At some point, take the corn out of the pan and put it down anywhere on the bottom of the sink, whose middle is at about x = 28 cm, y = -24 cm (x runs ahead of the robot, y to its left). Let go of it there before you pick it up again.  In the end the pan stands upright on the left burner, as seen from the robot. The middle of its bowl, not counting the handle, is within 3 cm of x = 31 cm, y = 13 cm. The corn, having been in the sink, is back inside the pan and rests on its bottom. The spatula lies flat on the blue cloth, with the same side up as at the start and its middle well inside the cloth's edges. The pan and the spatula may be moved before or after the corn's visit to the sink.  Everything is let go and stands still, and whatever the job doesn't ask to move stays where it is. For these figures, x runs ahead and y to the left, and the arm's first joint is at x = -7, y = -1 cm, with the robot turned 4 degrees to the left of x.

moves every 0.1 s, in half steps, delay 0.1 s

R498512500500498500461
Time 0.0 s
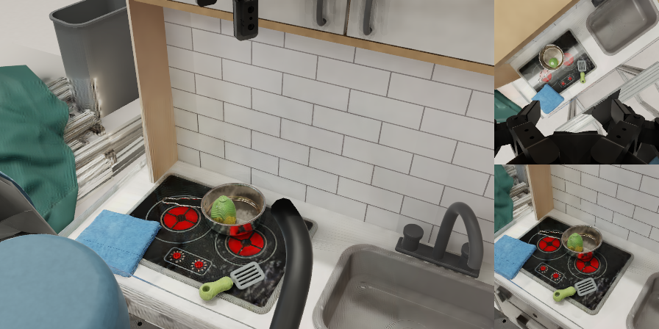C537 R494553382502600501545500411085

R494524501502496498461
R492532501502496498462
R490534501502496498477
R490534499500496498493
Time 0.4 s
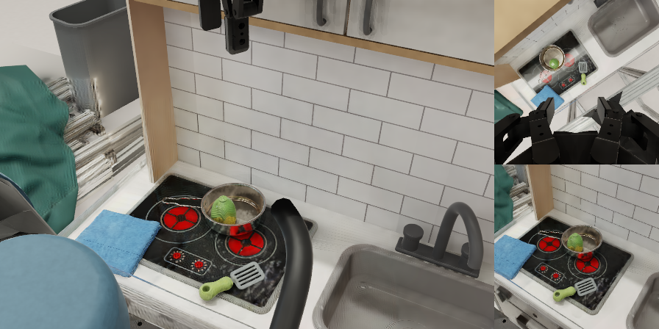C537 R493557382503600502547501411049

R488536500
R488534500500496498500
R488534500502494498500
R488536498502494498500
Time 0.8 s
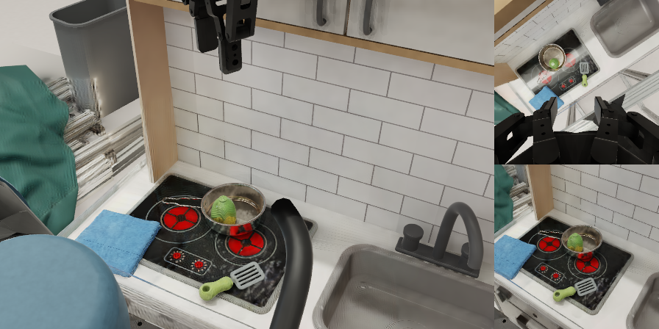C537 R492563382504600503549501413046

R488536498
R488536498500496500500
R488536498500494498500
R488536498502494498500
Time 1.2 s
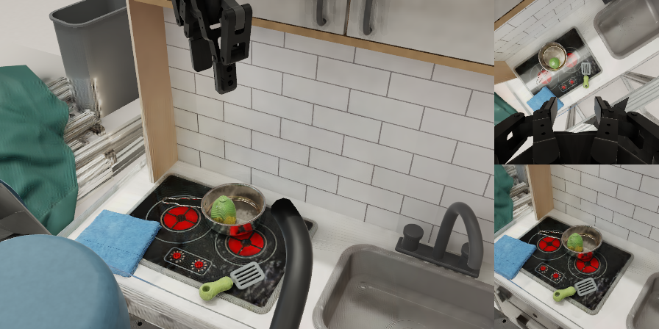C537 R490569382505600504551501414046

R488536498
R490536499502496500500
R492526499
R492526499500496498500
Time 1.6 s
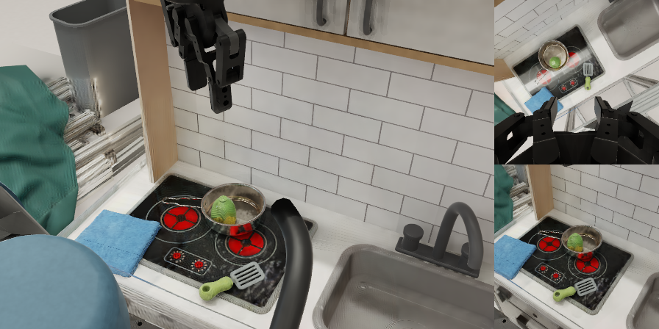C537 R489574383506600506553502415046

R490528499
R488536498500496498500
R488536498500494500500
R488536500502494498500
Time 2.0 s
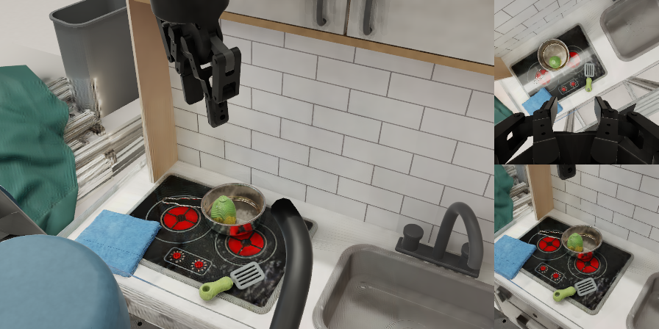C537 R488578383507600506555501416046

R488536500
R488536498502496498500
R488536498500494500500
R490526499
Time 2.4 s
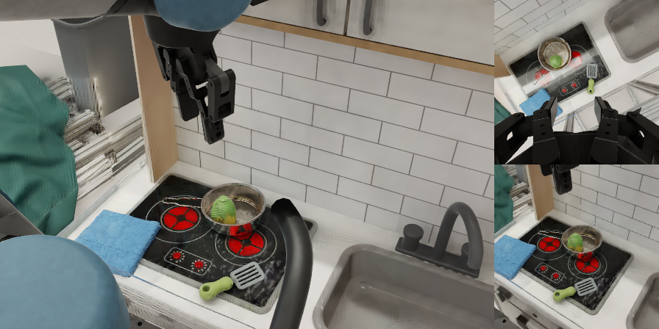C537 R486584383508599508557502418046

R490526499
R490530499500496498500
R488538498
R488538498502494498500
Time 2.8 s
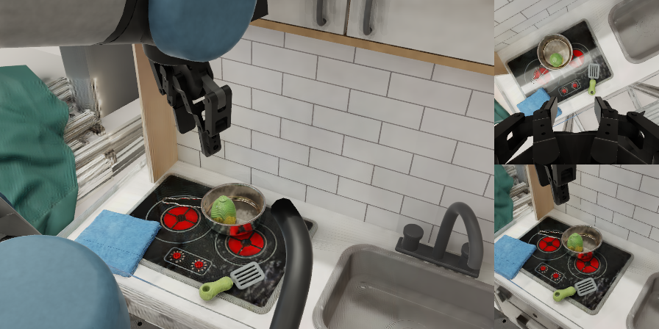C537 R485588383509599509559502419046

R488538498
R488538498500494500500
R488536498500496498500
R490526497
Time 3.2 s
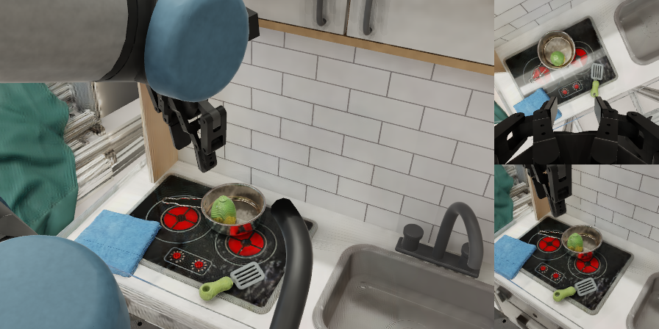C537 R484595383510599510562502421046

R492526499500498500500
R494528501500496500500
R492538503500494500500
R490538503500494498500
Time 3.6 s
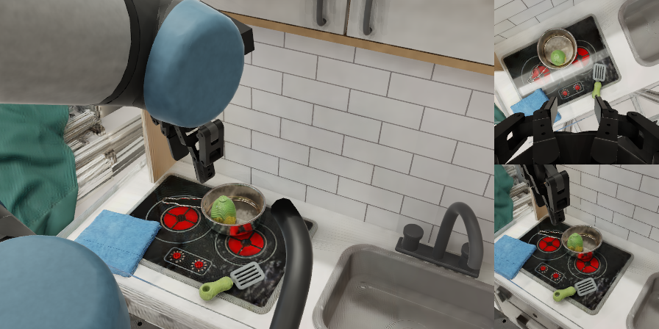C537 R483599384511599512563502422046

R492528501
R496528503
R499528508500498500500
R499536510
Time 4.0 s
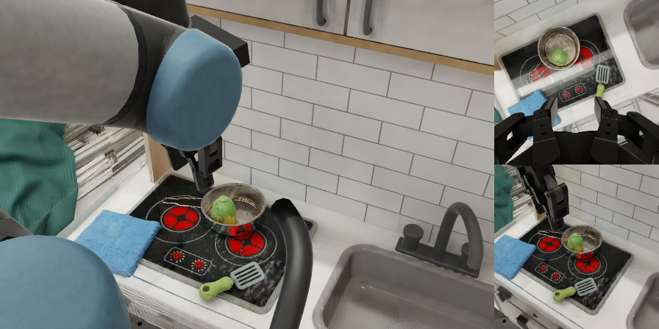C537 R483603385512599512564502424046

R499534510500496500500
R497528506
R499524510
R502524512
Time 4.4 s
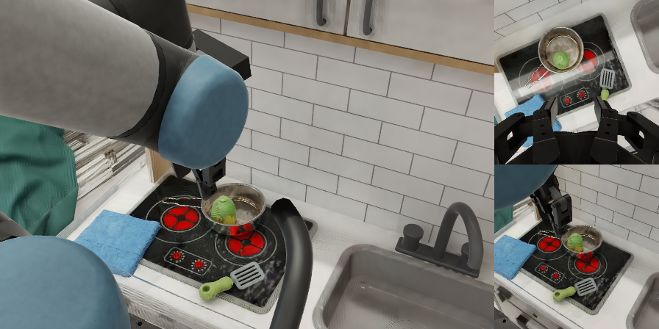C537 R483608387512598513566502425046

R504528519
R506528519
R502520512
R506518513
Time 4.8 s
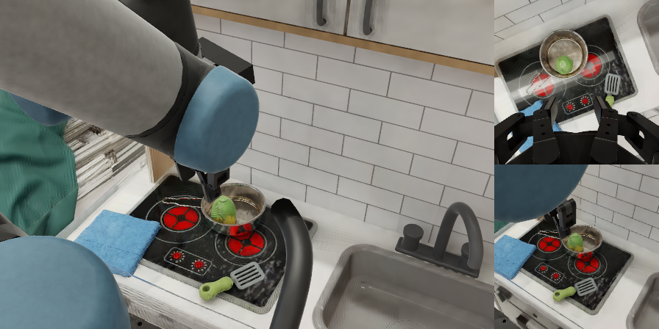C537 R484612391512598513566502425046

R508516517
R509522521
R509522521
R509522521
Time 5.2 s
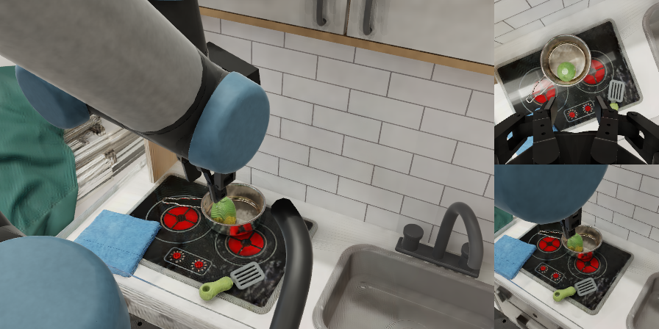C537 R486616395512598513566502425046

R509518521
R508516519
R506514515
R506516513
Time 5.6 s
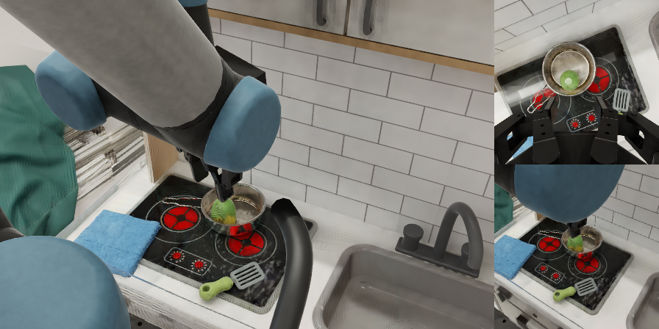C537 R488618398512598513566502425046

R506514513
R504514513
R505510511
R503510508
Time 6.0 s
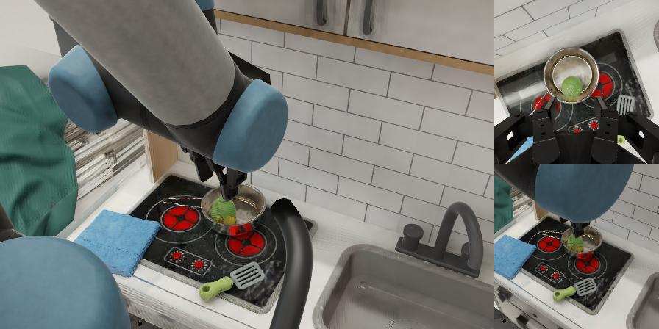C537 R489620401512598513566502425046

R503510508
R503510506
R503508506
R501508504
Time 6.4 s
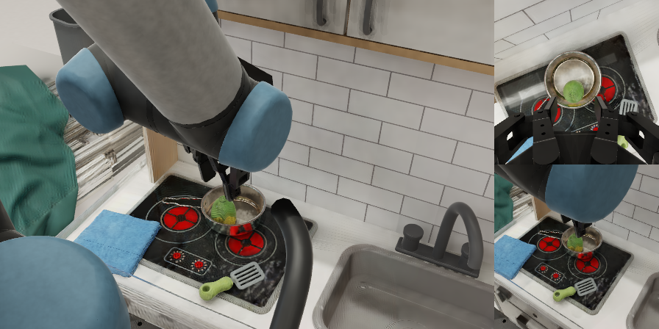C537 R490622402512598513566502425046

R501508504
R501508504
R501506504
R499506504
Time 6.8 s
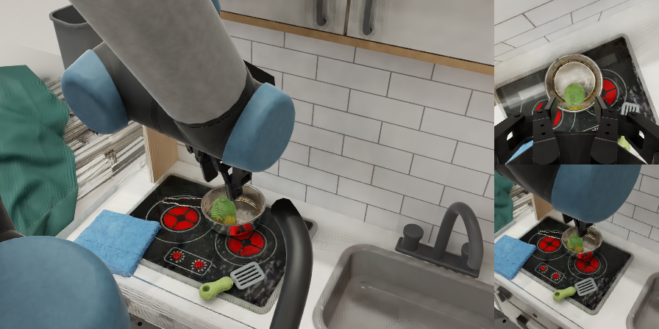C537 R491623403512598513566502425046

R500506502
R500506502
R500504502
R502504502
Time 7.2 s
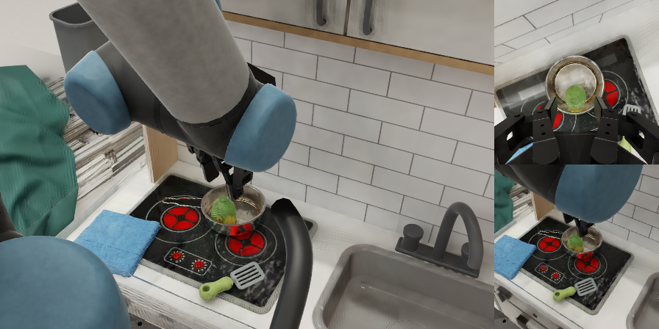C537 R491623404512598513566502425046

R502506502
R500506502
R500506502
R500506502
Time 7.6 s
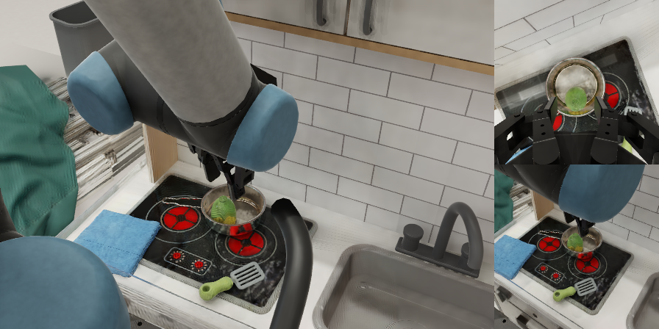C537 R492624405512598513566502425046

R502506502
R500504502
hold
R498504498
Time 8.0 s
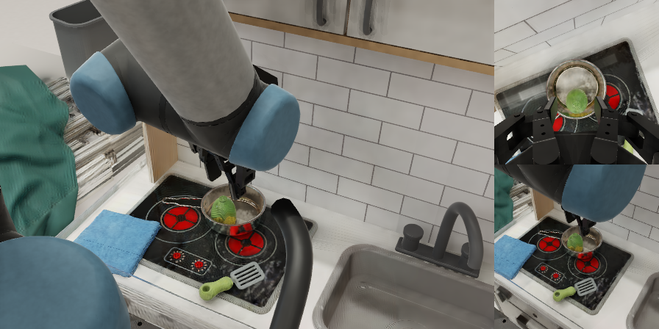C537 R492624406512598513566502425046

R498504498
R498504498
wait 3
R500512498
R500524498
R500534498
R498534500
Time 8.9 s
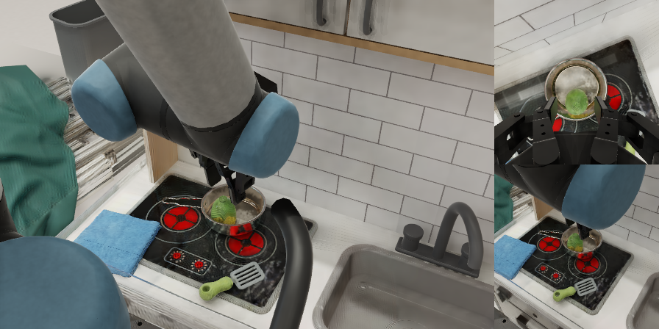C537 R492627405512599513566502425046

R498534500
R500530498
R500526498
R500522498
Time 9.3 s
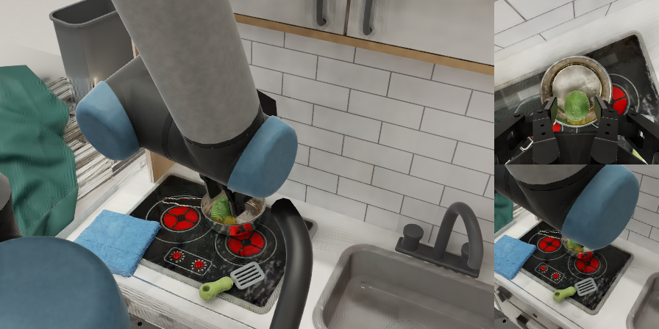C537 R492633405512599513566502425046

R500520500
R500516498
R500508498
hold
